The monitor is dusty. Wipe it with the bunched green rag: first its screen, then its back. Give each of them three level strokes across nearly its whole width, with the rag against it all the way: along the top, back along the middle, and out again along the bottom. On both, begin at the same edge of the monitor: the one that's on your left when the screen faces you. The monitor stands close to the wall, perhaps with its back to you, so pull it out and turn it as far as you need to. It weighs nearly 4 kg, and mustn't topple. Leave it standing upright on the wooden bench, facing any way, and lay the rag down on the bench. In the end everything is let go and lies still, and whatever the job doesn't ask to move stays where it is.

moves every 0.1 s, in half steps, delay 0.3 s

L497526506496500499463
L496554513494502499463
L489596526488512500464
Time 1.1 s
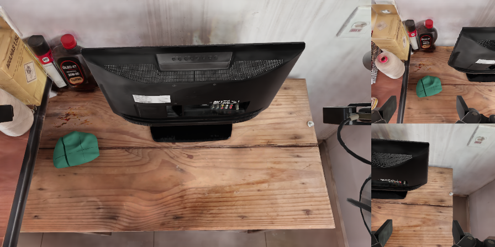C567 R576622305501589546600497504089e566572155 L411619306501587549600499500089e430572156

L488616532482522499476
L490626535478528500486
L489620537480532500500
L492618533483538503500
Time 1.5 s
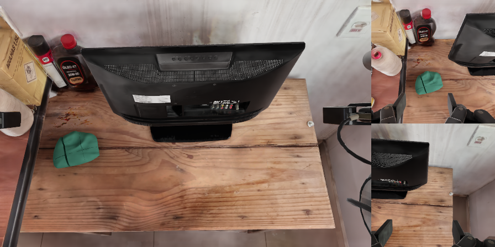C567 R576622305501589546600497504089e566572155 L409633308504590542600498494061e427565163

L490620533483542503500
L494622533485544503500
L494622535485546503500
L494622533489550506500
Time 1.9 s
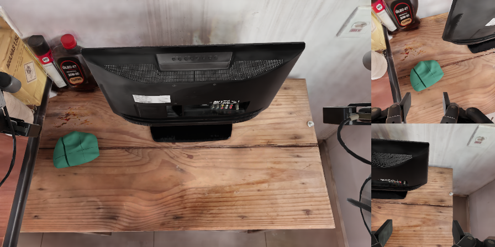C567 R576622305501589546600497504089e566572155 L408660314512596526595497468052e418549191

L494622533490552508500
L494622533492554511500
L494624531494556513500
L495608526496550513500
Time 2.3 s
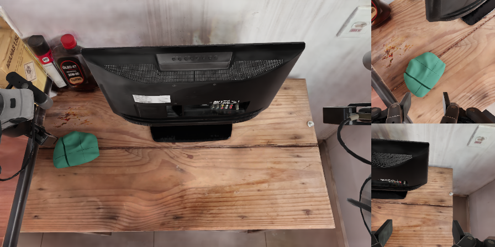C567 R576622305501589546600497504089e566572155 L407687319513599510577496436052e417545226

L496594520498546514500
L496564513500536510500
L496548509501526508500
L499522504499514504500
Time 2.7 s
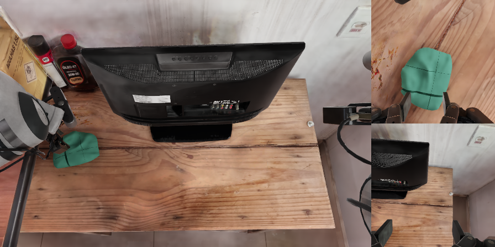C567 R576622305501589546600497504089e566572155 L406711324505600501546498411052e428554257

L501506504
hold
hold
hold
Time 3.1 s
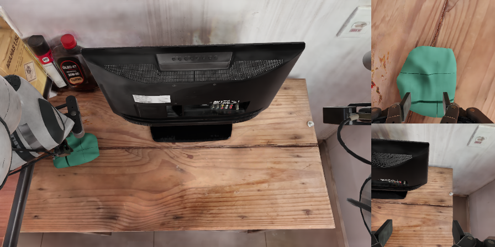C567 R576622305501589546600497504089e566572155 L405720325500600500531500405052e431559266

hold
L500512500
L502526500
L501538504
L501538506
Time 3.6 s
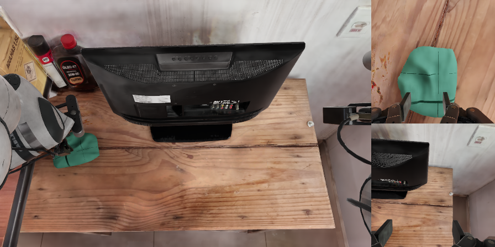C567 R576622305501589546600497504089e566572155 L405720326501600500531499405052e431560267

L501528506
L499522504
L500516502
L500516502
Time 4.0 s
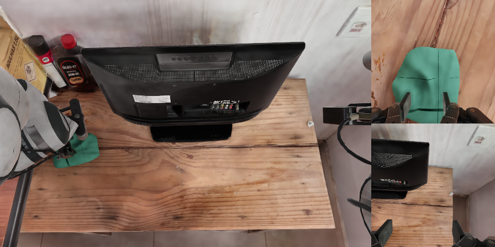C567 R576622305501589546600497504089e566572155 L406726326500600499531499405052e430564271

L502512502
L502510502
L502508500
L500508498
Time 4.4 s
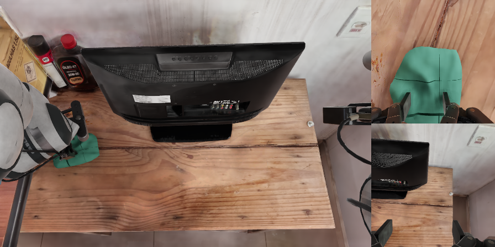C567 R576622305501589546600497504089e566572155 L406729326501600499531499405052e429566273

L500506498
L500506498
L502506498
L502504498
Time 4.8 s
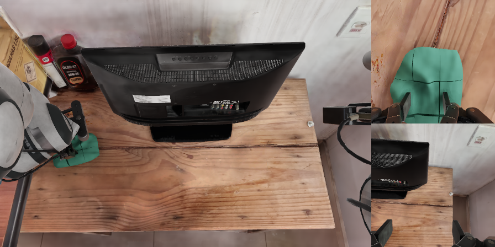C567 R576622305501589546600497504089e566572155 L406729326501600500531500405052e429566274

L502504498
L500504498
L500504498
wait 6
L500512498500500500538
L500520498500500500538
L500526498500502500535
L500524500500502502525
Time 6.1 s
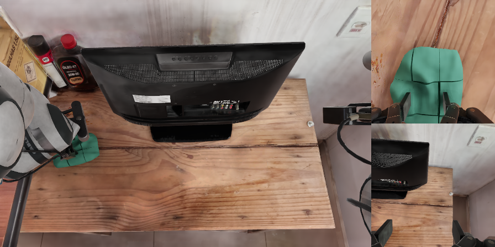C567 R576622305501589546600497504089e566572155 L406730326501600500531500405053e429567274

L500514498500500500515
L502506498500498500505
L500480498
L500460498
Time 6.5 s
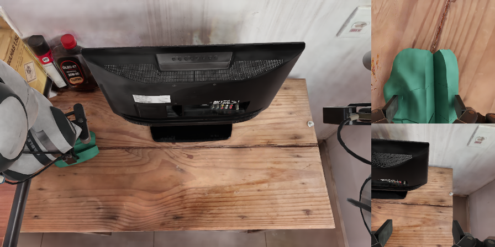C567 R576622305501589546600497504089e566572155 L406734326500600500530500405087e428569277

L500450498
L500454498
L498478498
L498490500
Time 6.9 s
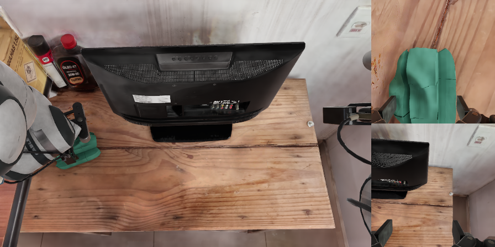C567 R576622305501589546600497504089e566572155 L406730326500600500531500405090e429567275

hold
L498496502
hold
hold
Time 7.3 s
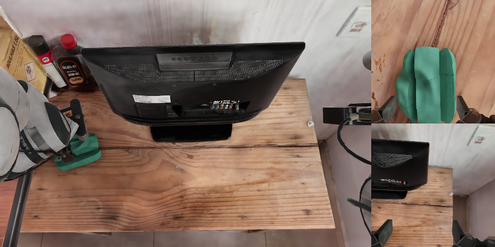C567 R576622305501589546600497504089e566572155 L406726326500600500531500405090e430563271

hold
hold
hold
hold
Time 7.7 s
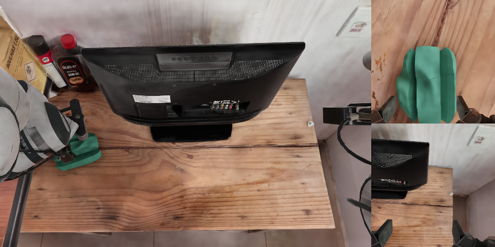C567 R576622305501589546600497504089e566572155 L406726326500600500531500405090e430563271

hold
L500498498500500500460
L500498498500500500460
L504514499500498500462
L506534499500494500473
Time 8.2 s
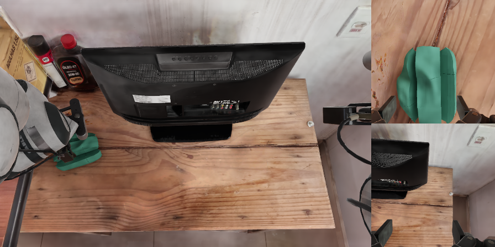C567 R576622305501589546600497504089e566572155 L406726326500600500531500405089e430563271

L504540501500496500483
L499534504500498500494
L499518506
L499516504
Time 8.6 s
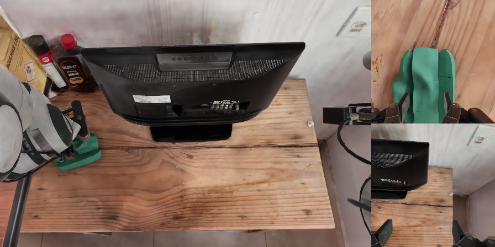C567 R576622305501589546600497504089e566572155 L407729325500600499533499406052e430565273

L500514502
L500512502
L502506502
L500504502
